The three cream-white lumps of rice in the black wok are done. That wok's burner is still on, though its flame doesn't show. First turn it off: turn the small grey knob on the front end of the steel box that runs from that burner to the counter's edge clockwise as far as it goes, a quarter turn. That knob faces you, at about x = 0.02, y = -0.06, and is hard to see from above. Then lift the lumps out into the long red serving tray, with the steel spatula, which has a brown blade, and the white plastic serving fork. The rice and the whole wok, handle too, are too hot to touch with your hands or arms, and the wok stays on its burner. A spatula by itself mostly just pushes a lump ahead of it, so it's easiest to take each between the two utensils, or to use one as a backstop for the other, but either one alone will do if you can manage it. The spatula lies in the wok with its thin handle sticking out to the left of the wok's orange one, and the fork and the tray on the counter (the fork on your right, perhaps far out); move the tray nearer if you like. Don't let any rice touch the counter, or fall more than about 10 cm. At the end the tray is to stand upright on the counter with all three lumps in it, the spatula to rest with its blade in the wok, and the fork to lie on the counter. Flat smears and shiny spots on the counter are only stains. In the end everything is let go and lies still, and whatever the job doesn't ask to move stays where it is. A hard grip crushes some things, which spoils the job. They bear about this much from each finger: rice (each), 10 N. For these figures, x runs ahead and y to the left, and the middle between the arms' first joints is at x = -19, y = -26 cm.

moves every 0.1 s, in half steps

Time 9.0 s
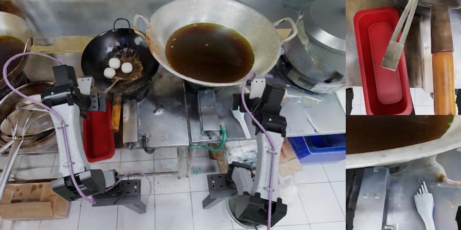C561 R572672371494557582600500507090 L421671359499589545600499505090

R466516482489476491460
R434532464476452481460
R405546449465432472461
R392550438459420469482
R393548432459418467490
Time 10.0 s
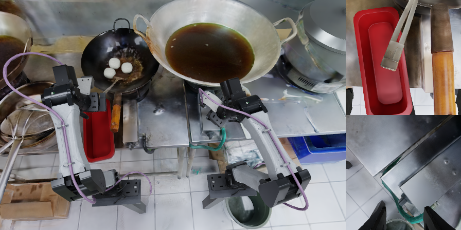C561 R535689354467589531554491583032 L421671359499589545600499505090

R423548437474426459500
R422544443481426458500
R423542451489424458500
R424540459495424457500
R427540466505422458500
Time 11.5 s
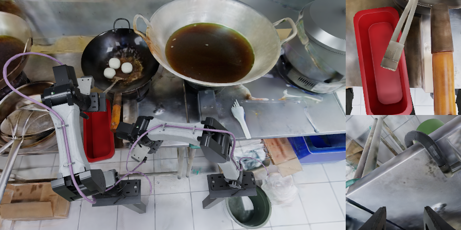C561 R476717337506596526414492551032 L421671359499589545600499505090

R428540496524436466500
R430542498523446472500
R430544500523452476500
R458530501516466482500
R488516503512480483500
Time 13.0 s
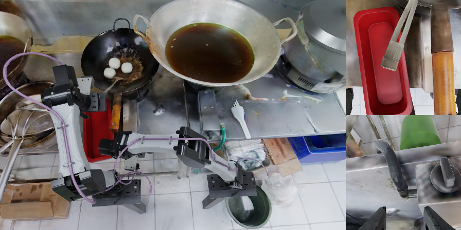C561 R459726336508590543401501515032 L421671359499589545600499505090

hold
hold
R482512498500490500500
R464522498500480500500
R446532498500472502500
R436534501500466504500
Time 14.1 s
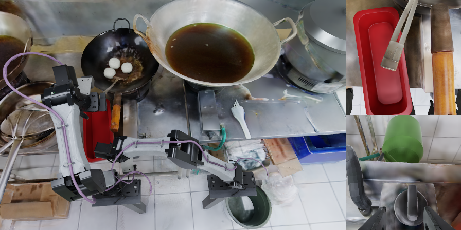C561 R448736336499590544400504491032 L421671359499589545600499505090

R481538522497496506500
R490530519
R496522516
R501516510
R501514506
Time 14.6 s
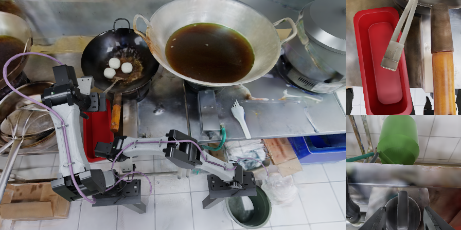C561 R446739338497589545401502489032 L421671359499589545600499505090

R502514504
R502512504
R502510504
R502506504
R500504502
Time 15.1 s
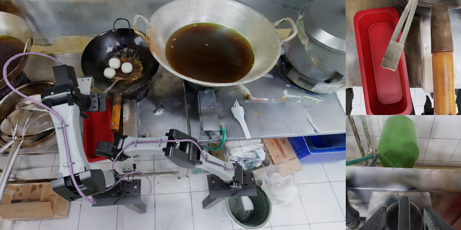C561 R446740338497590543401502489032 L421671359499589545600499505090

hold
hold
hold
R502500502502502500468
R500500502502502500468
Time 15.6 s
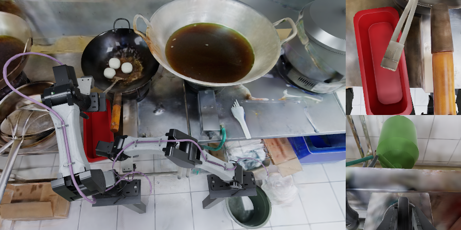C561 R446740338497590543401501490011 L421671359499589545600499505090

R502500502502502500488
R500500502502498500491
R500500502502498500491
R500500502502498500491
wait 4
R500500502500500520491
R498500502498502540491
R496500502496504556491
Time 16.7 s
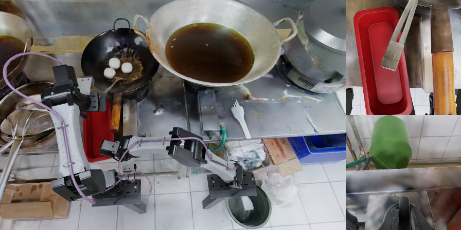C561 R446740338485590542401488490010 L421671359499589545600499505090

R496498502495508560491
R496498502495512562491
R496498502493516564491
R496496502491522563491
R496496502489528565491
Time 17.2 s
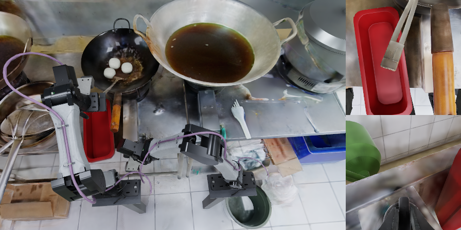C561 R446740338452578540413451492010 L421671359499589545600499505090

R498496500484532567491
R498494500480536568491
R498494500476538570491
R498494500472540571491
R498494500472542573490
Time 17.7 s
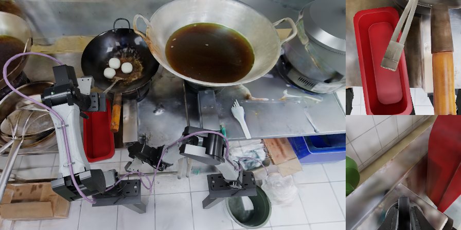C561 R446740338431557544438422504011 L421671359499589545600499505090

R500494500472542573490
R502494504472544573490
R503494506472546573490
R503494506470548573490
R503494506468546571490
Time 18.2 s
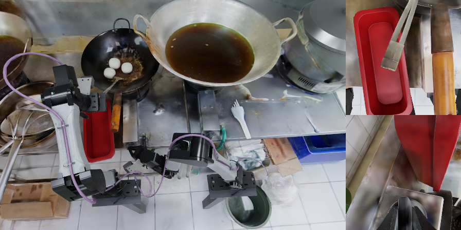C561 R445739338422532554475405519012 L421671359499589545600499505090

R505496507456542568490
R505496507447536562490
R505498507452528547490
R505500507464522532490
R506500505473516523490
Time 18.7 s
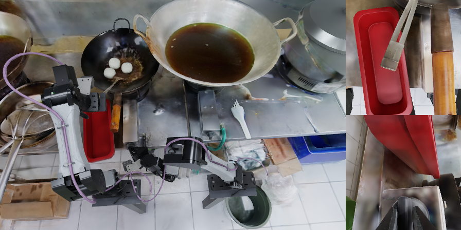C561 R445739338423523559497406534013 L421671359499589545600499505090

R506500505475516521490
R506500505475516521490
R504500504475516521490
R505500507475514521490
R505500507478514520490
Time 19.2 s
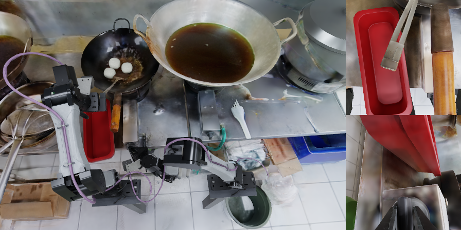C561 R445739338424523560501407537014 L421671359499589545600499505090

R504500504482510516490
R504500502484508514490
R504500502487506511490
R504500500489504509490
R504500500489504509490
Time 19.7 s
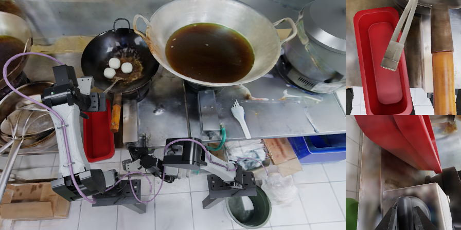C561 R445739338424523561505408540014 L421671359499589545600499505090

R502500500496500504540
R500500500502498496540
R512492481505496494531
R520472462506490497500
R521452460493484493500
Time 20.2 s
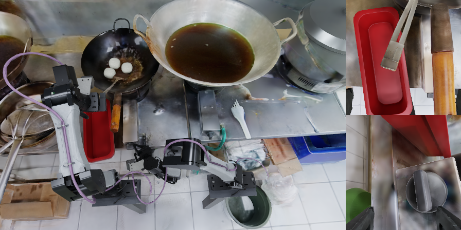C561 R452745338429530564503411545054 L421671359499589545600499505090

R504422462483478494500
R483394476464474498500
R476400481450468494500
R476436479437466485500
R471462473432462478500
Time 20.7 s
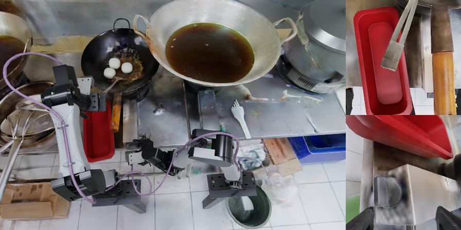C561 R452729338427545552502426567054 L421671359499589545600499505090

R449480452428460476500
R435490436426458476500
R420490427424460477500
R414500424424460479500
R420514427437468473500
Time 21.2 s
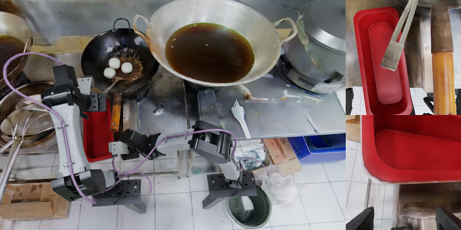C561 R435727334430568519489463592054 L421671359499589545600499505090

R425512431451474470500
R422498439472482467500
R419484447488488466500
R450482446495486475500
R489488456498484482500
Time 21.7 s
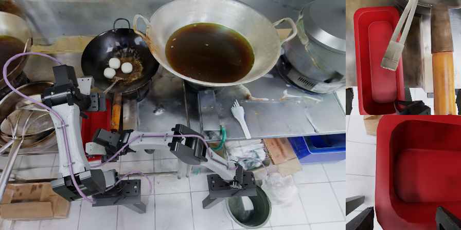C561 R419729328442581509486480597054 L421671359499589545600499505090

R519494474499482488500
R510486483500482496500
R495476487500480502500
R491474487500480504500
R489472489501482506500
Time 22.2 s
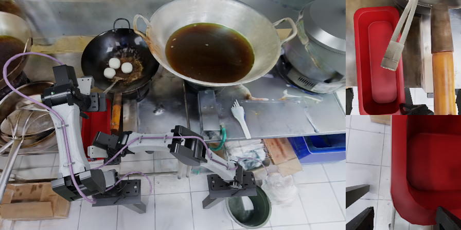C561 R422731326448585507484482597054 L421671359499589545600499505090

R487474490501482508500
R491478493501486506500
R490480497501490506500
R492480499501494506500
R494484501
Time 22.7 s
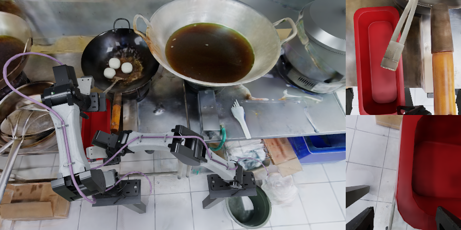C561 R421730325447585503478482596054 L421671359499589545600499505090

R496488502
R496488502
R498488502
R498488502
R498490502
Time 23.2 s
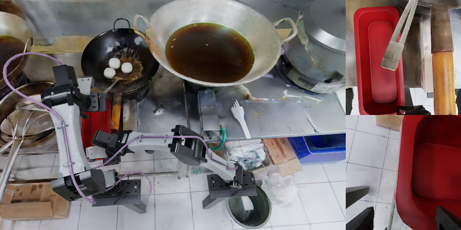C561 R420730325446584503477481596054 L421671359499589545600499505090

R500492500
R500492500
R500494500
hold
R502504500
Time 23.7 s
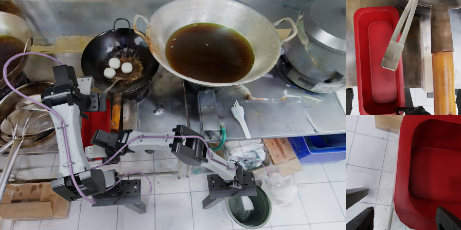C561 R420728325445583504477481596054 L421671359499589545600499505090

R502506500
R502506500
R502506500
R481510494500508498500
R461514490500514498500
R449524490500516498500
R455558487499514492500
R477592485498510484500
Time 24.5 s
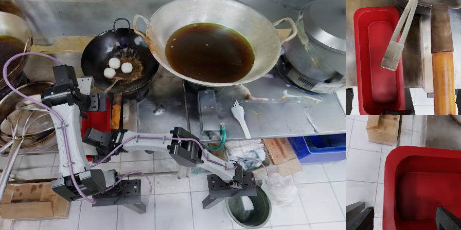C561 R410722325439579508486479597054 L421671359499589545600499505090

R489604489498506480500
R492598495500504482500
R486584496499502488500
R484578496501502490500
R482580496501500490500
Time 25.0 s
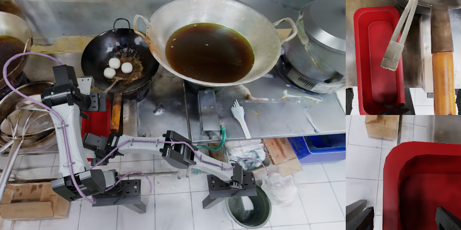C561 R407731326442581509487480597054 L421671359499589545600499505090

R491572495501500490500
R499564492499500488500
R507556491499500488500
R505550491499500490500
R507552491499500490500
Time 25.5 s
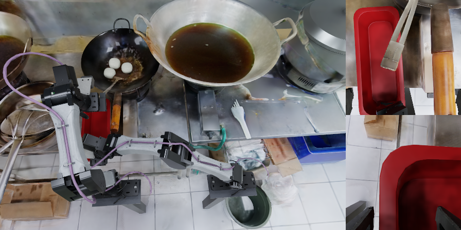C561 R405734326442581509487480597054 L421671359499589545600499505090

R507552491499500490500
R507548491501500490500
R505534492501500492500
R503514494
R498496500
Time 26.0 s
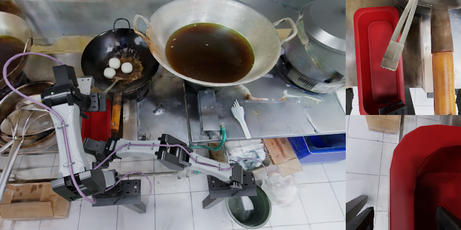C561 R406741325446584508486481597054 L421671359499589545600499505090

R500494502
R500494504
R500496504
R500496502
R500496502
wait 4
R500498500500500502460
R500498500500500502460
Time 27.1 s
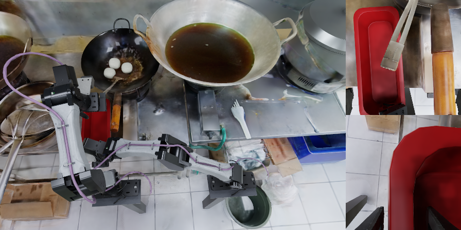C561 R406740325446584509486480597028 L421671359499589545600499505090

R500498500500500500464
R502500498498500500480
R502500498498500500481
R502500498498500500481
R502500496
R502500496
R502500496
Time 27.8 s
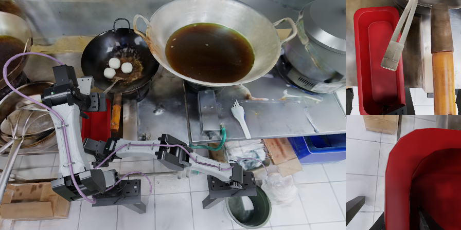C561 R406740325446583510487479597020 L421671359499589545600499505090

R502500496
R502500496
R502500496
R503484488500498500490
R504466480
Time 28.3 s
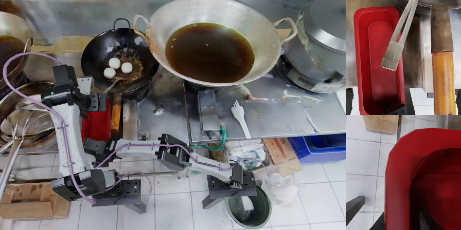C561 R406740325446583510487479597020 L421671359499589545600499505090

R505448476502500500490
R501428472504500500490
R500410468
R493392471506502503490
R491376477507502507490
